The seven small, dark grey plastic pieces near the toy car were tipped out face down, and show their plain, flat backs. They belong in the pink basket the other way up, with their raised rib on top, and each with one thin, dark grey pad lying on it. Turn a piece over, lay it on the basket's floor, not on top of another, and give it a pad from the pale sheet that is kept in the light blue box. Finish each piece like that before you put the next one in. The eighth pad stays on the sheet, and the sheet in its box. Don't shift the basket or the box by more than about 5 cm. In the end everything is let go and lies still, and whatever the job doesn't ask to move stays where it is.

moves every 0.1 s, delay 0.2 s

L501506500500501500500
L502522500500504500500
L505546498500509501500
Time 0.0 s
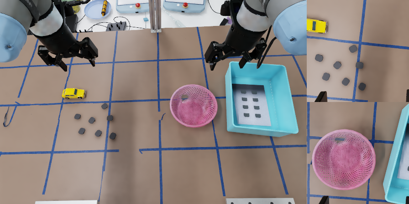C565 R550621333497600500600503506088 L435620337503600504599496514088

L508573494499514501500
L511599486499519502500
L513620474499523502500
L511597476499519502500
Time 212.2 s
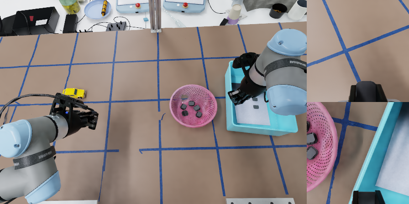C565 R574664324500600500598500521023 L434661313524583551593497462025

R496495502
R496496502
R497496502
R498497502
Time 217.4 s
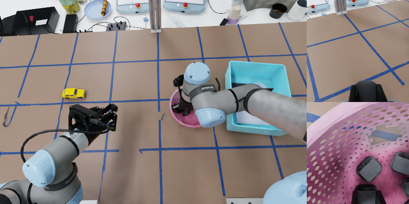C565 R527697327500600500598500522029 L455654317538553576590497457025

R499482500 L525500501512502494490
R499477500 L525500501511501494490
R497476500499499502500 L525500501511501495490
R494475500498498504500 L525499501511501495490
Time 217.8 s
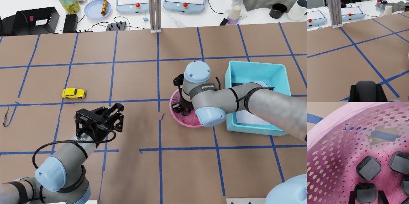C565 R527695327500600499598500522030 L461654318541543580590497456025

R492475499496497506500 L525499500512501495490
R492475499496497506500 L525499500512501495490
R490476499492495511500 L525500499512501495490
R488476498489493514500 L525500499512501495490
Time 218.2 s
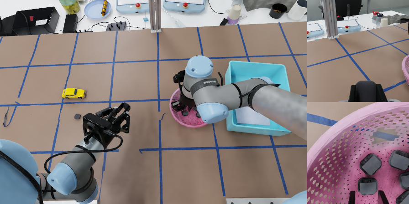C565 R526690327498600498597503523030 L467654318543533584589498455025

R486477498486491519500 L525500498512501495490
R484478498484489521500 L525500498512501494490
R482479498483488523500 L525500497512501494490
R481480497482488524500 L525500496511502494490
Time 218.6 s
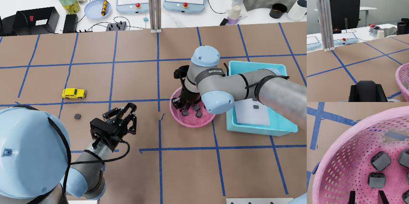C565 R523684326487599489595516528030 L473654318545523586589499454025

R481480497482488524505 L524500496511501495490
R481480497482488525505 L524500495510501495490
R481480497482488525507 L524500496509501496490
R481481497482488525507 L524500495508501496490
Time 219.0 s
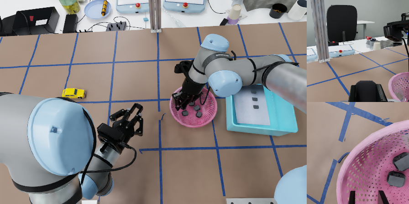C565 R519680326470591473586538533030 L479654317547512587588499453025

R481481497482488525506 L523500496507501497490
R481481498481488525500 L522500496505501498490
R481480498481488524505 L520500497504501498490
R481480498481488524500 L519500497503500499490
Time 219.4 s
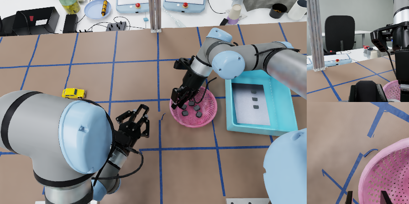C565 R514676325456578456572560534037 L485653316548504588588500452025

R481480498481488524505 L517500498
R482480497481488525500 L516501498502500499490
R482479497482488525505 L515501499
R483479497482488525500 L514501499
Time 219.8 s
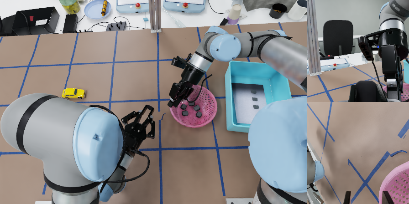C565 R509671324448560440555578530041 L490653316548501588588500452025

R484478497482488525500 L513501500
R484477496481488524500 L512501501
R486477496482488524500 L511501501
R488477496482489522500 L509501501
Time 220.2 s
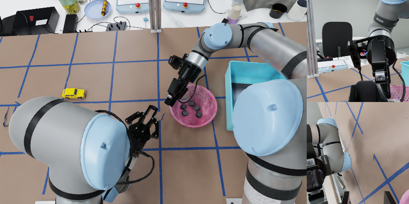C565 R506666324444538426534591522045 L493653315548500587587500452025

R490481497486491518500 L507501501
R493482497488492515500 L506500501
R495483497491494512500 L505500501
R496484496493495509500 L505500501
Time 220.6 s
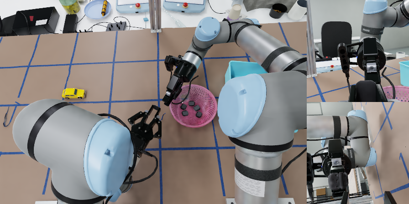C565 R503661323446517417515598510045 L495653316548500587587500452025

R497484496494496508500 L504500501
R497485496495496506500 L504500501
R497487497495497506500 L504500502
R498488497496497505500 L503500502
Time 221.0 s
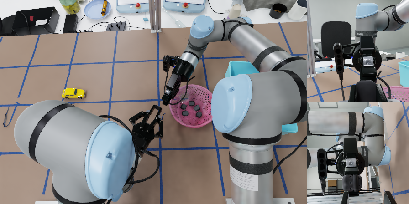C565 R502657322449507414506600504045 L496653316548500587587500452025

R498489497496497505500 L503500501
R498492498497498503500 L503500501
R499494498498499502500 L504500502
R499497499 L504500502
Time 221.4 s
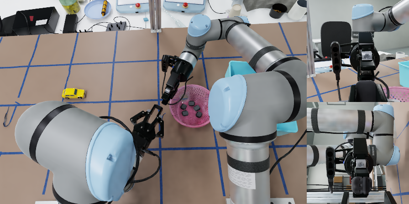C565 R501655322451502413501600501045 L497654316548500587587500452025

R499498499 L504500503
L504500503
L504500503
L504499503
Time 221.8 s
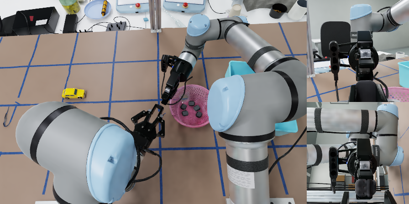C565 R501654322451500413500600500045 L498654317548500587587500452025

L503499503
L503499503
L503500503
L502500503
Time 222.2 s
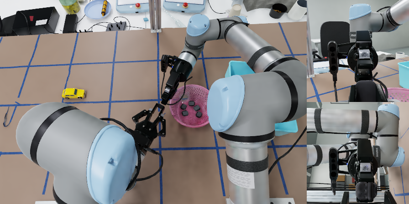C565 R501653321451500413500600500045 L499653317548500587587500452025

L502500503
L502500503
L502500504
L502500504
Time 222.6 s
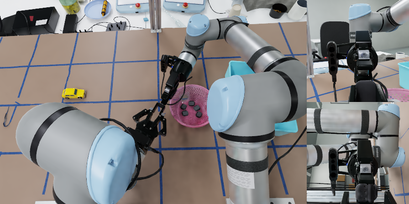C565 R501653321451500413500600500045 L499653318548500587587500452025

L502500504
L502500504
L502500503
L502500503
